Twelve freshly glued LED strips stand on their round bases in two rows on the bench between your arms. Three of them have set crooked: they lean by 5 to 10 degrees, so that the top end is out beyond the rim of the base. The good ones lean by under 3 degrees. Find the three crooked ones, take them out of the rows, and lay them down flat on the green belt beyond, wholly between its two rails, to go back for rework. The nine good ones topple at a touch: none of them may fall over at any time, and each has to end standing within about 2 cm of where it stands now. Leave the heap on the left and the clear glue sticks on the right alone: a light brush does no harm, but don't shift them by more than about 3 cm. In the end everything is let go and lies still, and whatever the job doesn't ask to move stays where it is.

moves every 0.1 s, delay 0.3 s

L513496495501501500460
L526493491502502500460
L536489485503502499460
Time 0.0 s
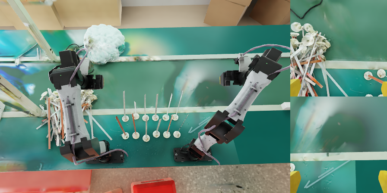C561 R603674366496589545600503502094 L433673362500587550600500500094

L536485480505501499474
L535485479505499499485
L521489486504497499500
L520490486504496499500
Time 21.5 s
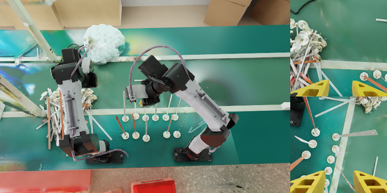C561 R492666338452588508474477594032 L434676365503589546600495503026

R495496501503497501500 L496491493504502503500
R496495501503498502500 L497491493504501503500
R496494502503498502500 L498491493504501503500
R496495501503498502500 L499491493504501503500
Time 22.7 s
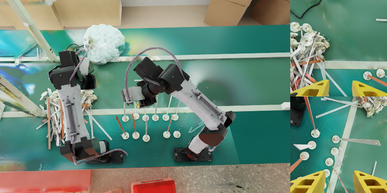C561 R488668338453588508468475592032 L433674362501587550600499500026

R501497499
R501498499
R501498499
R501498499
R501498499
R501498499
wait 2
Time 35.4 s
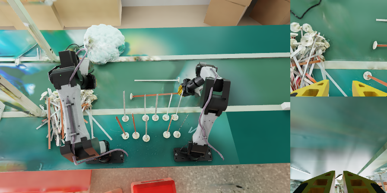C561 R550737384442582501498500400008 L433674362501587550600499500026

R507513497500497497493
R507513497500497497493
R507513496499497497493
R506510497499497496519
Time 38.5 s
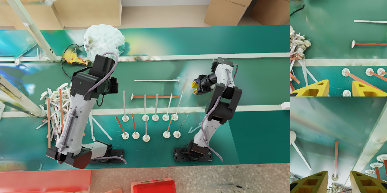C561 R570720380454588511508516402025 L460667355501583556600500498026

R523449492517494488500 L517500490506492499500
R522448491517494488500 L518504491506492500500
R521449490517494488500 L518509491505492501500
R520449489517494487500 L510511495503492502500
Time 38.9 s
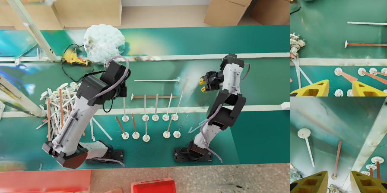C561 R578708378461590521513528405025 L469665350501580560600499499026

R520448488517494486500 L501511500501493503500
R518449488517495486500 L497509502500494503500
R517451487516495486500 L497508501500497503500
R513454487515495487500 L498509501499498504500
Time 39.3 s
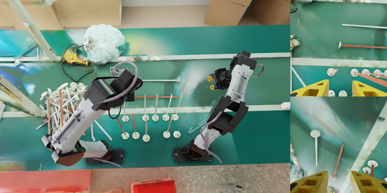C561 R586697376468589532520539410025 L475665347501576565600497502026

R510458488513495489500 L499509501499499504500
R507462490512495490500 L499507500499499503500
R503469493510496492500 L500504500
R500471494510496493500 L500502500
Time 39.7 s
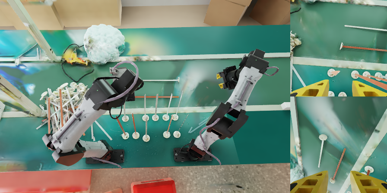C561 R593686372476588542526547416025 L474666348498576565600498506026

R498472494509497494500
R498472493509497495500
R497472493509497495500
R497473494509497495500
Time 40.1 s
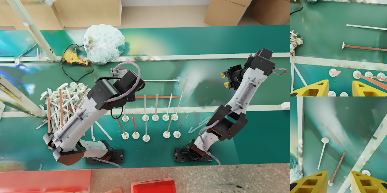C561 R597682371480587546531550419025 L474667348496576564600500507026

R496473495509497495500
R496473494508498495500
R494476495507498496500
R493478496507498496500
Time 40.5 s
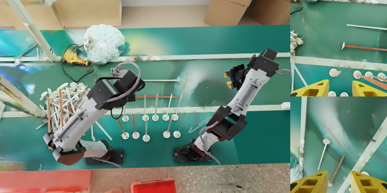C561 R598679370482586549533552421025 L474667348496576564600500507026

R492480496506498497500
R492481496506499497500
R493481497506499497500
R493481497506499497500
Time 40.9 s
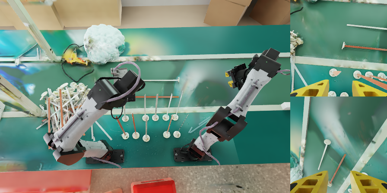C561 R599677369483585550535552422025 L474667348496576564600500507026

R494484497505499498500
R496491498503499499500
R498497500
hold
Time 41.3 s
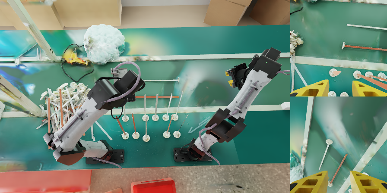C561 R598674369484584553536554424025 L474667348496576564600500507026

hold
hold
R501502501
R501502501
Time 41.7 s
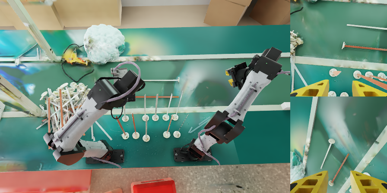C561 R597672368484582554537556426025 L474667348496576564600500507026

R501502501
hold
hold
hold
R501502500
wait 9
L499509503498499503500
L499518507495497506500
L498523509493497508500
L498523509493496508500
L496518507495497506500
L496513505496497504500
L496507504498498502500
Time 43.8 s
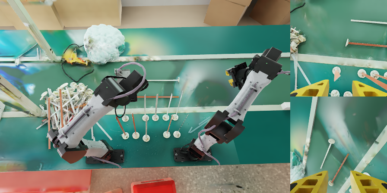C561 R597672368484582554537556426025 L475673349489580560599507508026

L497504503
L498502502
L498501502
L499499502500499500474
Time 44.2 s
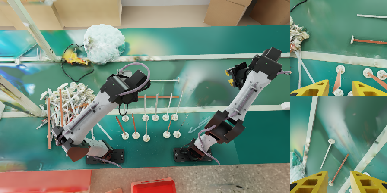C561 R597672368484582554537556426025 L474677350484582556599513510026

L499499502500499500474
L499499502501499500492
L499499502501499500494
L499499502501499500494
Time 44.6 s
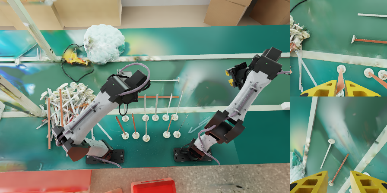C561 R597672368484582554537556426025 L473677350484582555599513510008

L499499501501500500494
L499494501
L499489501
L500479501
L501469501
L502474502502500498494
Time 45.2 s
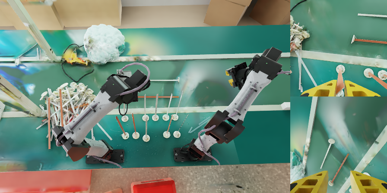C561 R597672368484582554537556426025 L473677350483582555599513510007

L502483502503500498494
L501492501
L500493500
L500493500
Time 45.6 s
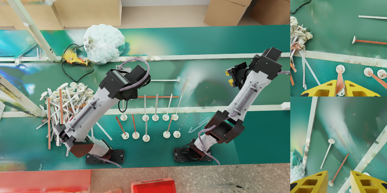C561 R597672368484582554537556426025 L473672351483582554598514510008

L500493500
L500494500
L500495500
L500497499
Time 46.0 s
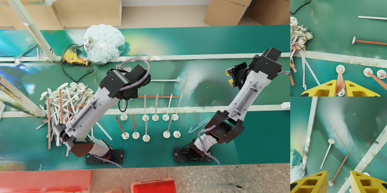C561 R597672368484582554537556426025 L473671351483582554598514511008

hold
hold
hold
hold
